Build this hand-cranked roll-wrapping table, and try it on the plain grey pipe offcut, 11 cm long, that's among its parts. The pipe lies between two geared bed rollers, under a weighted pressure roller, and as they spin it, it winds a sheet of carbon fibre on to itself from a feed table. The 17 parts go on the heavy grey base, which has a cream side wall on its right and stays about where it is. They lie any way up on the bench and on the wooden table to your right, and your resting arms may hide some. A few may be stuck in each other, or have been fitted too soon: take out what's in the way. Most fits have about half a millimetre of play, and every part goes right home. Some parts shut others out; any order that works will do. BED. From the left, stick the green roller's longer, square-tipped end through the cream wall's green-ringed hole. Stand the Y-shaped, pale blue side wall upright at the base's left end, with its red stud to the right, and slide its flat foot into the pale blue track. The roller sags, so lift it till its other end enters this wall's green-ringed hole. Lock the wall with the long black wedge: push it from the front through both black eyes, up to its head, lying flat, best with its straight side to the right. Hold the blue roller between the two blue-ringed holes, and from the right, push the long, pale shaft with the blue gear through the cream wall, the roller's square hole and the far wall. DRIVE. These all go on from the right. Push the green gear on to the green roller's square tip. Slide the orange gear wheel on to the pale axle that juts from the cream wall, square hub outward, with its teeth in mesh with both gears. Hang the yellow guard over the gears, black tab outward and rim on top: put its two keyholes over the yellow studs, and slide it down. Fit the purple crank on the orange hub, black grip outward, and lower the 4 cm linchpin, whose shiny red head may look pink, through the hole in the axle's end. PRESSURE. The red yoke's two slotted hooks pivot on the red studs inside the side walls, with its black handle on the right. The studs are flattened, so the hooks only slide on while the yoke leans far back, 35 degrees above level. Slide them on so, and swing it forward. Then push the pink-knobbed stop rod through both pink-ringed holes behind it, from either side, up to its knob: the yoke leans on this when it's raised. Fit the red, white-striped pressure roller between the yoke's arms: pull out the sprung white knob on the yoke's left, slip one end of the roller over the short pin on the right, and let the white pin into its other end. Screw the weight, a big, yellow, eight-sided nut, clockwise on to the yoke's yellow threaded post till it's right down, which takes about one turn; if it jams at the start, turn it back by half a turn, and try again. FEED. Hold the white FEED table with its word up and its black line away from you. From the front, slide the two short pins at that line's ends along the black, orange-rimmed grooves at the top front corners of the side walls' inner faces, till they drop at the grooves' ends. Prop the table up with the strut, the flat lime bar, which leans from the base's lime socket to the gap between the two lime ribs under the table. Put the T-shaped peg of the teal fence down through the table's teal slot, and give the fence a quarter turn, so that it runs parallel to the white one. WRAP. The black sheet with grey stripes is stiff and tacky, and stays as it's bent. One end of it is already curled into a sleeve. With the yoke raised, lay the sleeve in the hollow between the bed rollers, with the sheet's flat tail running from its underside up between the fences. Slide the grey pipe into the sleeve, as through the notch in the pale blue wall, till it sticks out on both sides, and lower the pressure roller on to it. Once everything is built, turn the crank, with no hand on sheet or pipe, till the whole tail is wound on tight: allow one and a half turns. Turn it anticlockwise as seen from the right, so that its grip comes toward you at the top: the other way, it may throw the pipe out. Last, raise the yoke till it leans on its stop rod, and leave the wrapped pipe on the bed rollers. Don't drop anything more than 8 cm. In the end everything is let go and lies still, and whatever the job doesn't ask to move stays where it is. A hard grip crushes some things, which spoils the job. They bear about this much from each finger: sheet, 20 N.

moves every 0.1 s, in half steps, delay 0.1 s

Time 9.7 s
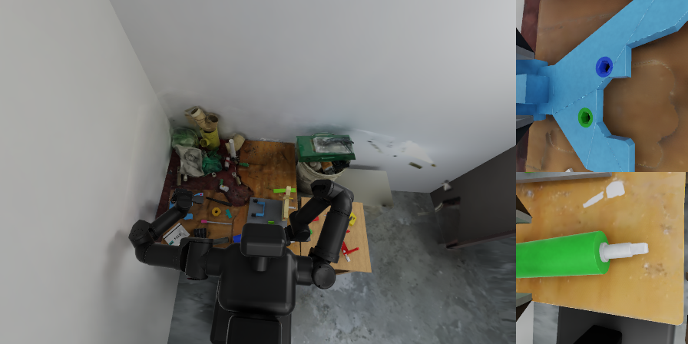C562 R534838315473596499504500400064e585710338 L379839370454589502506505400052e383755296

R495502498501492497500e503512501
Re516512497
hold
hold
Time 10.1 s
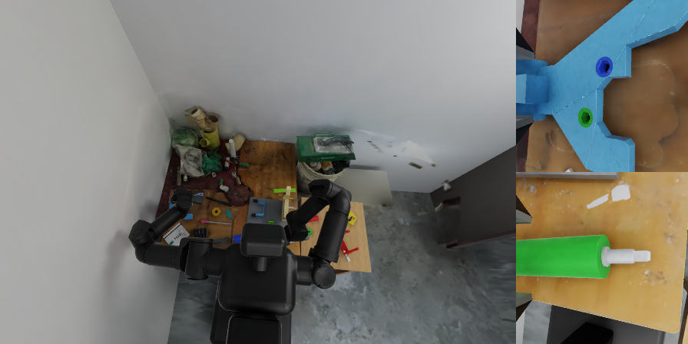C562 R534838315475597498508500400064e584711338 L379839370454589502506505400052e384756296

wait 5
R516512501 L486518498494496501500
R528522503 L476532496489494501500
R530522504 L475530494491494500500
R516524501e528528494 L483522497
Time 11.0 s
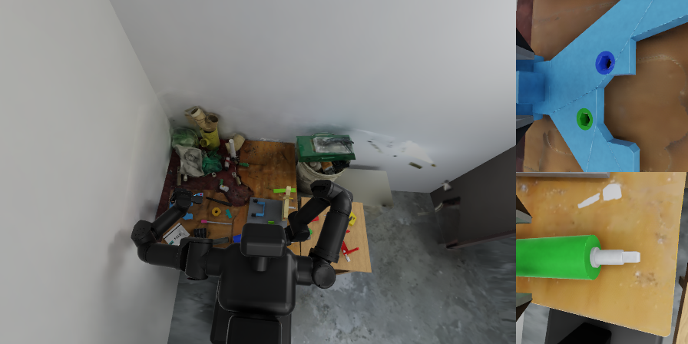C562 R537841315474597498508500400064e587714338 L375844369454589496509500400052e385758297

R504526500498500501500e524536495 L488518499
R497524497 L492516497
R496520502 L494514496
R498516501 L497512497
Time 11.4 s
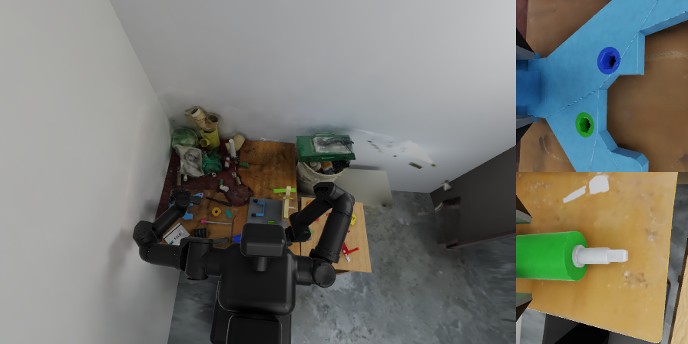C562 R538845315474597497508499400064e589718338 L374846369454589496510500400052e386760297

R496512502 L498508496499500498462
R496510502e510520498 L499502498500500500462
R496512502e514522496 L499500498498500501474
R496512500 L499498498500500500483
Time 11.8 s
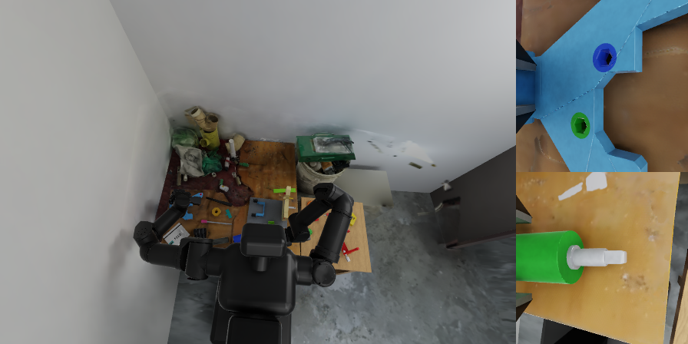C562 R537848315474596497508499400064e590721338 L374847369454589496509500400032e386760297

R497510499 L499500498500500500483
R498504501502498499463 L499500498500500500483
R499502503502498499463
R499500503500500500475
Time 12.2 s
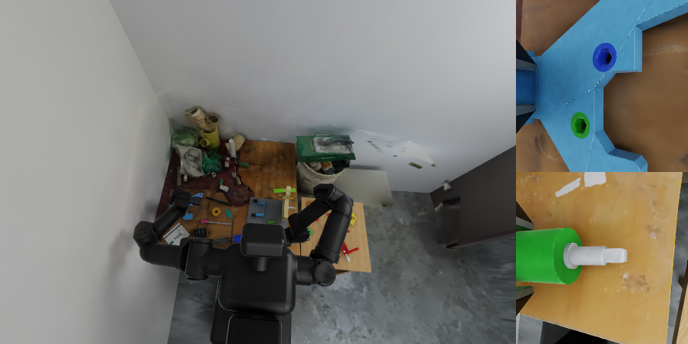C562 R537849315474597497508500400043e590723337 L374848369455589496509500400032e386760297

R501500502500500500484
R500500500500500500484
R498500501500500500484
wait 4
R496476502502500499490 L505474502499500498490
R493452503504502500490 L512450501500500496490
R475446512515504500490 L536456507501502484490
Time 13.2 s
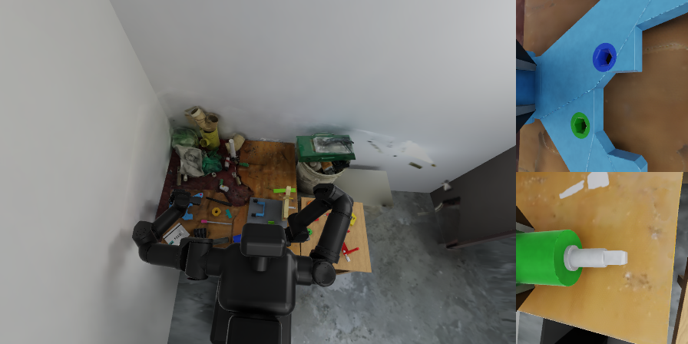C562 R536844315474597499508500400043e589721338 L375843368456590495509499400032e385758297

R458454519524508500490 L564478505501504473490
R459468510518506501490 L555490505501504478490
R459470510518506501490e485514507 L552488507501502478490
R452466516524508500490e477522508 L564488505500502471490
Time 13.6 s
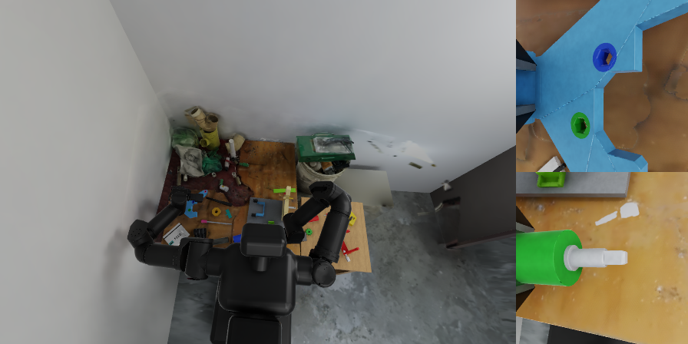C562 R529837320476596516501517401043e585718339 L387840369472596495508497400032e383754296

R455472508518506501490 L553488509502504477490
R460474519515504500490 L550490508501504479490
R460470538522508499490e477514506 L560490505502504475490
R461472540522508501490e485520505 L558490506502502477490
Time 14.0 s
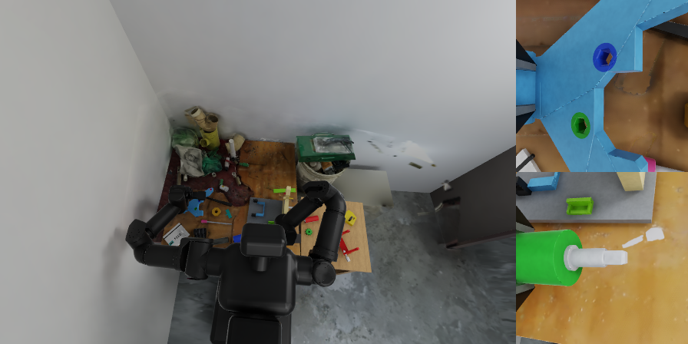C562 R521830326479592532496532405043e580720341 L399838370490599496505497400032e382753295

R469480543514506502490 L553492504501502478490
R479484558511504499490 L560492505499504474490
R484484569513504499490 L560492505502504475490
R486484570513504499490e508502498 L556492507502502475490
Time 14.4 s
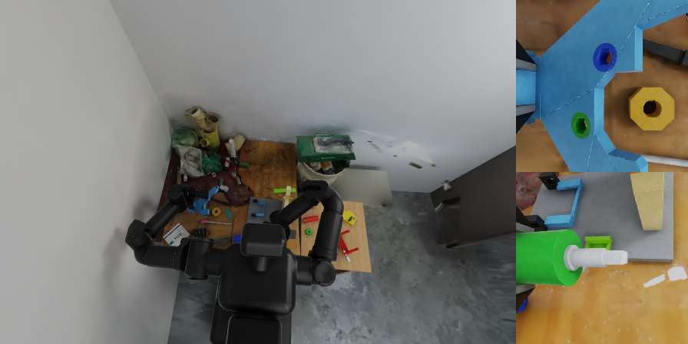C562 R515827336480589542492541409043e578721341 L410836370507600496502496400032e383755295

R489486571511504499490e514508498 L560492505499502474490
R487488568507504501490 L557494504500502476490
R493492570509504500490 L560496505502502475490
R498496576511504499490 L564498505501502473490
